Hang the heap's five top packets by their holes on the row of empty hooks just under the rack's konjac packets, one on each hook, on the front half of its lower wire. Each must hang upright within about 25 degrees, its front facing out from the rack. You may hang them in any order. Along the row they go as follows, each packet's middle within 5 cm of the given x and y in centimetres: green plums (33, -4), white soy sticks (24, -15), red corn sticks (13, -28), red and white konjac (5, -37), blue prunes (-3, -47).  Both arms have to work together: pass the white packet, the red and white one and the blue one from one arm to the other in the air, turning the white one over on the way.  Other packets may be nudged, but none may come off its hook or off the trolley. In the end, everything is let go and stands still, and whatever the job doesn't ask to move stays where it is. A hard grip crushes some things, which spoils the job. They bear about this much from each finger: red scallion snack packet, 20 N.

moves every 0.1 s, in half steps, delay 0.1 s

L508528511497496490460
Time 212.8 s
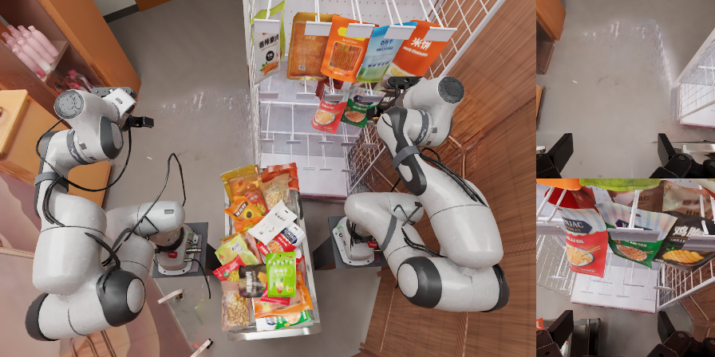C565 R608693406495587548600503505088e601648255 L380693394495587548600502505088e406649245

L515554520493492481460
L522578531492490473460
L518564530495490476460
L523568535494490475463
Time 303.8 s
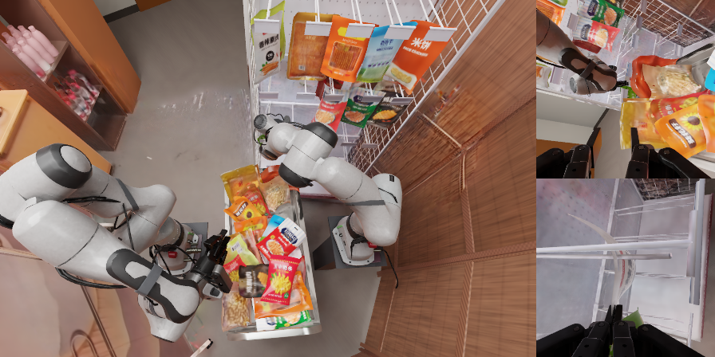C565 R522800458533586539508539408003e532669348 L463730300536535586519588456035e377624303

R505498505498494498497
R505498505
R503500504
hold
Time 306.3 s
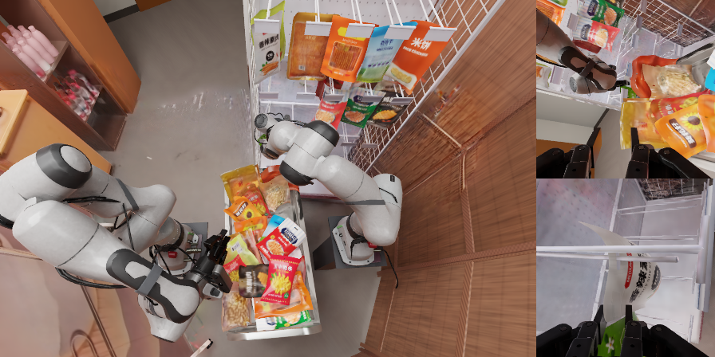C565 R522800459532586539511538408026e533669350 L463730300536535586519588456035e377624303

hold
hold
hold
hold
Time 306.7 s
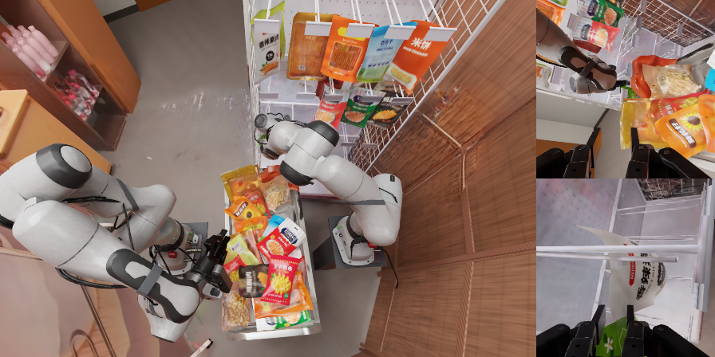C565 R522800459532586539511538408026e533669350 L463730300536535586519588456035e377624303

hold
hold
hold
hold
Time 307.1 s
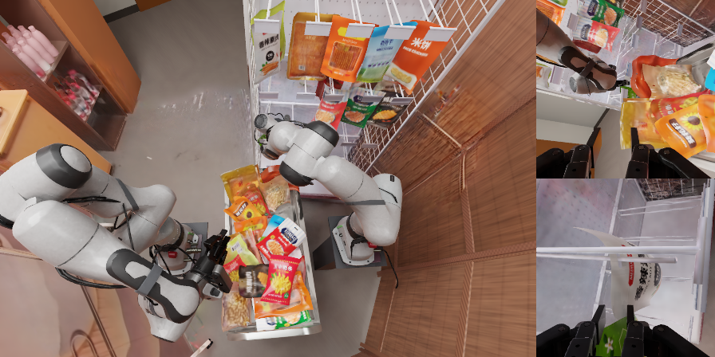C565 R522799459532586540511538408026e533669349 L463730300536535586519588456035e377624303

hold
R495488495
R488474489
R483462482
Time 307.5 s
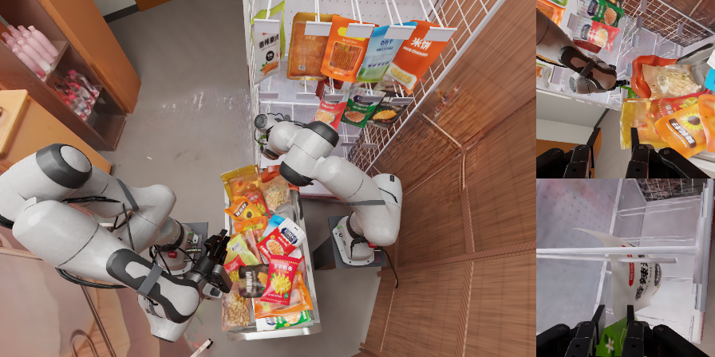C565 R522799459533586540510539408026e533668348 L463730300536535586519588456035e377624303

R482452474
R482450456
R480450440
R481462420
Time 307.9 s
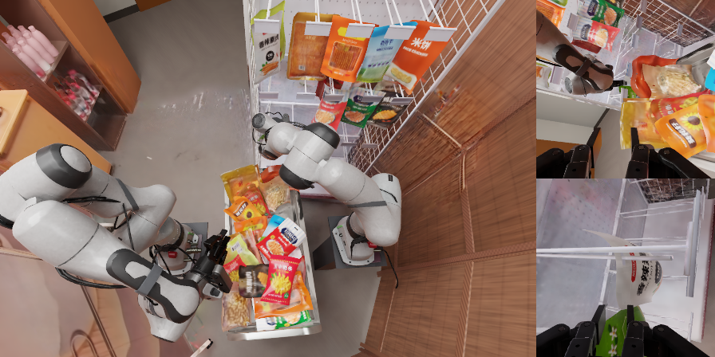C565 R520794457533585541510540409026e532665344 L463730300536535586519588456035e377624303

R483474403
R487482393
R495486392
R484456397486504500500
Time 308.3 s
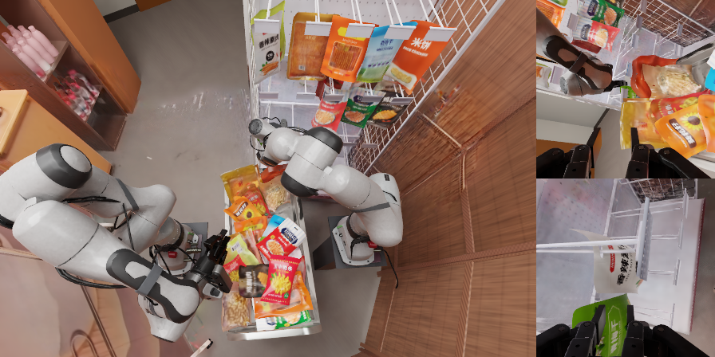C565 R517790444533585541510540409026e533659336 L463730300536535586519588456035e377624303

R466424402476508501500
R449392410462514505500
R436370416455518508500
R427368413447518511500
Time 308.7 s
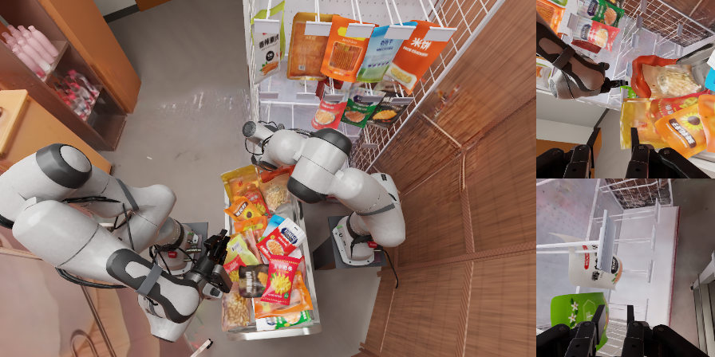C565 R513783430536588530505531405026e538651330 L463730300536535586519588456035e377624303

R425374409443516514500
R432390398444516516500
R440404389444514518500
R455428391452510517500
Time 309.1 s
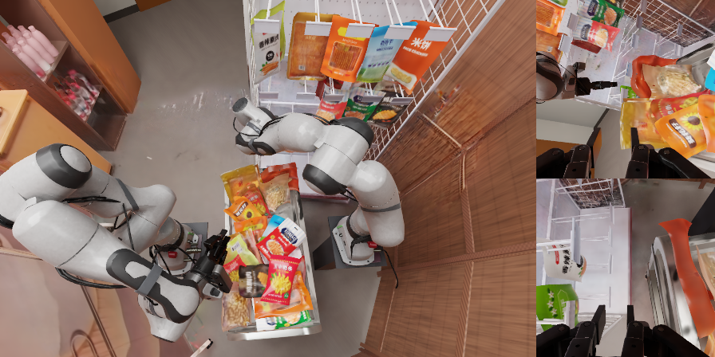C565 R504763413533595499490502401026e548641332 L463730300536535586519588456035e377624303

R463446396460506516500
R472458403464504515500
R480470428474502514500
R488478427476502513500
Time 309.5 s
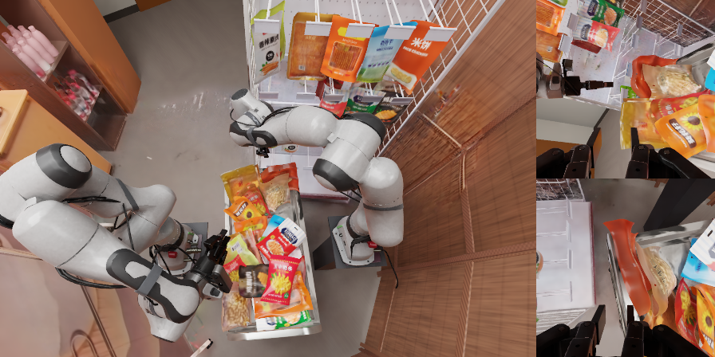C565 R499757398527594481485485402026e554637332 L463730300536535586519588456035e377624303

R495482420476502515500
R499484405474502516500
R500484423480500515500
R503484421482500515500
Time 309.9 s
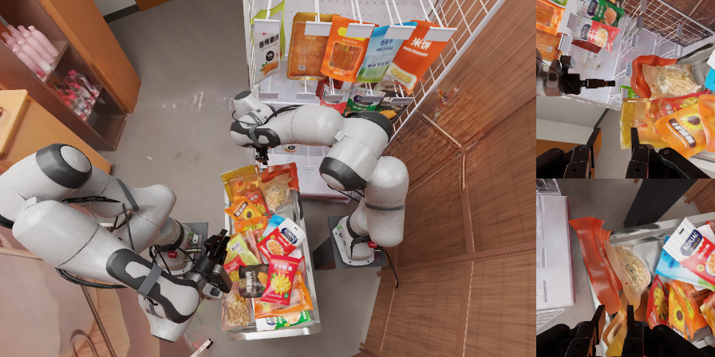C565 R499756388523593473482476404026e557635331 L463730300536535586519588456035e377624303

R504486415482500517500
R505490402482502517500
R502492423486500516500
R502496423488500518500
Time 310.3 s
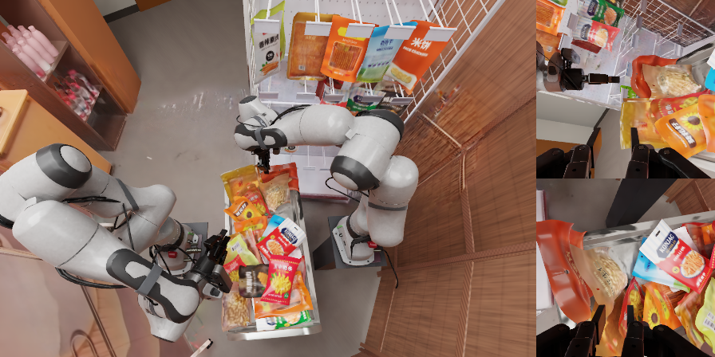C565 R501756376519591464482467407026e563631330 L463730300536535586519588456035e377624303

R501502421490502517500
R504506411491502519500
R503502431492502517500
R504504429494502517500
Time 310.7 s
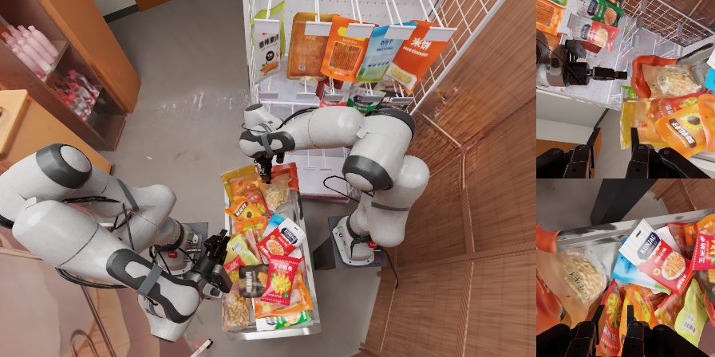C565 R503758363515589458483460410026e569628328 L463730300536535586519588456035e377624303

R506506426495502519500
R509510416495502519500
R505506433496502517500
R507506432496502517500
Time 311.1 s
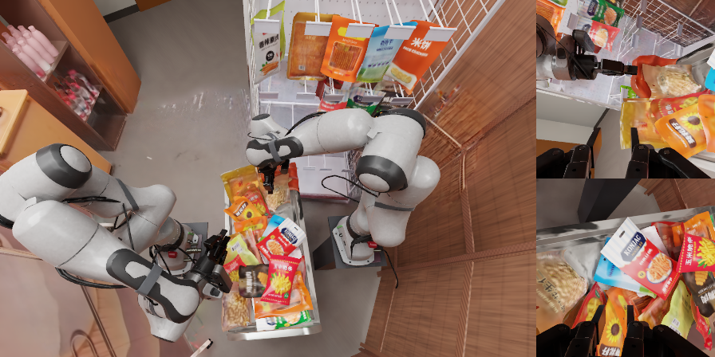C565 R506760351511588454483456412026e575626327 L463730300536535586519588456035e377624303

R507508430496502517500
R509512420497502519500
R506508439496502517500
R507512436498500518500
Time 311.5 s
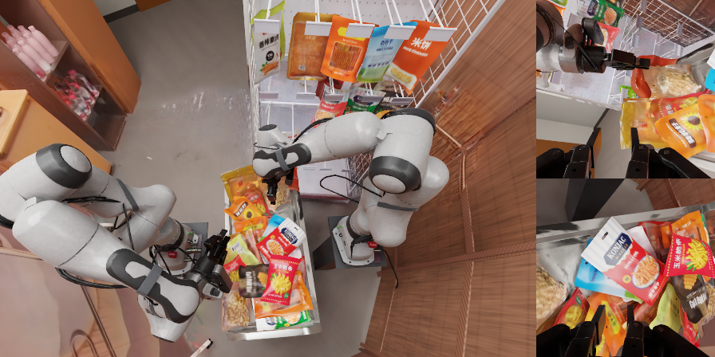C565 R509763340507587452483453413026e580624326 L463730300536535586519588456035e377624303

R509514434498500518500
R512518426499500520500
R506512443498500516500
R508514440500498516500
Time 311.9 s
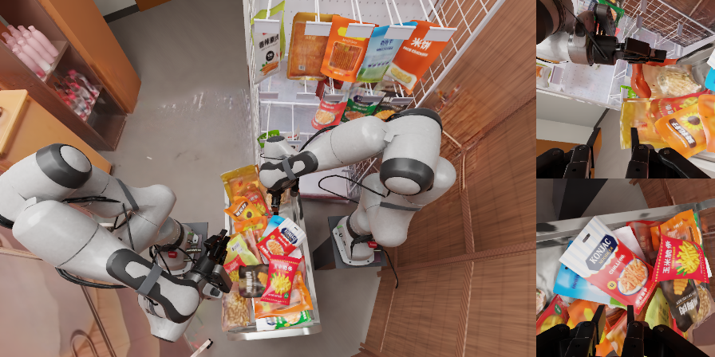C565 R512767329503586450485451414026e584623324 L463730300536535586519588456035e377624303

R508516438500500518500
R511520430501500520500
R509516446500498516500
R510516444500498516500
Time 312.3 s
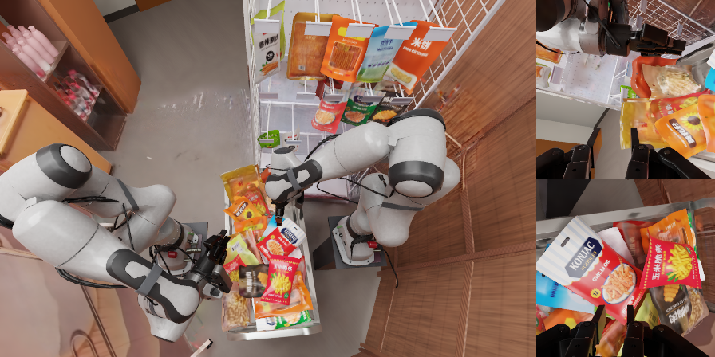C565 R514770319499586449486449415026e586623323 L463730300536535586519588456035e377624303

R508518442502498518500
R509522436502498518500
R509518448504498516500
R506516457504498514500
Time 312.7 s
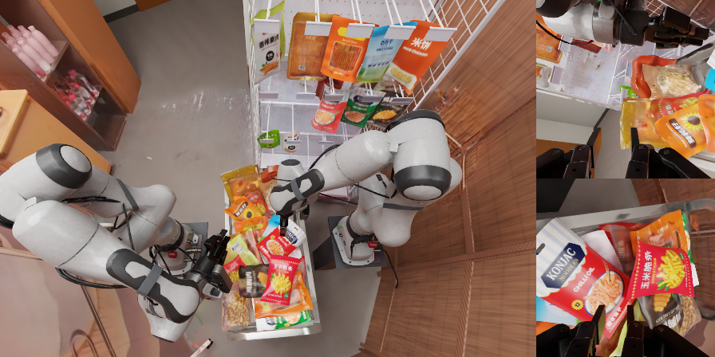C565 R519775307495585447488447416026e587622321 L463730300536535586519588456035e377624303

R502514467504498514500
R498512472502498514500
R497510476504498514500
R496510482504498512500
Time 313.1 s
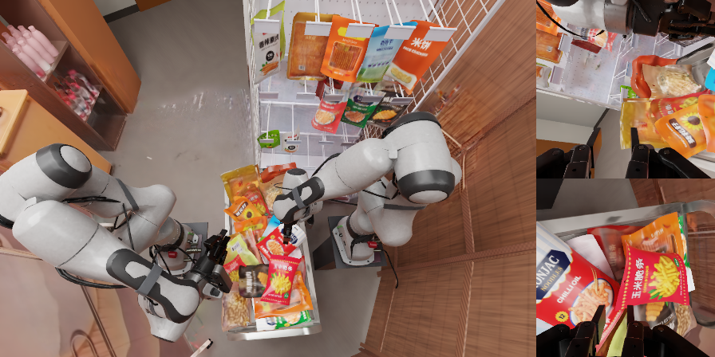C565 R521777302493584447489446416026e586622320 L463730300536535586519588456035e377624303

R494510489505498509500
R493508493505498509500
R491510495505496509500
R491510495505496509500
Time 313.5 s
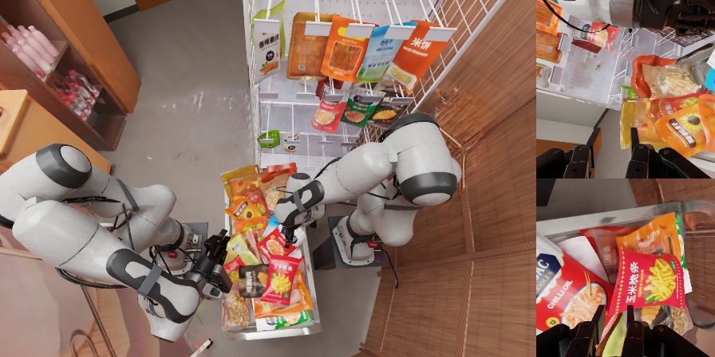C565 R522778298491584446490446417026e586622319 L463730300536535586519588456035e377624303

R491510495505496507500
R490510499507496507500
R488508504507498505500
R487506508507498505500
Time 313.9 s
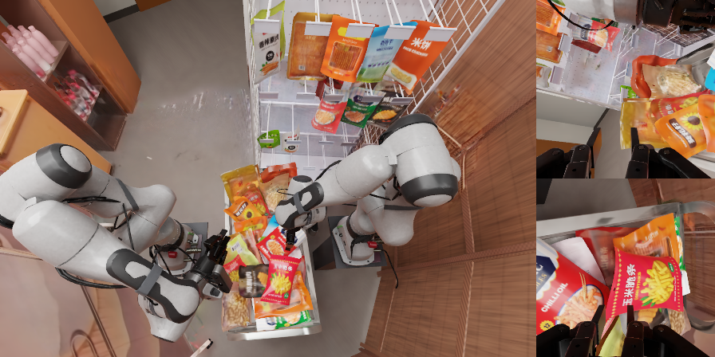C565 R523779296490584446491446417026e586622318 L463730300536535586519588456035e377624303

R485504510505498505500
R485504510505498505500
R485504510505498505500
R487504508505498505500
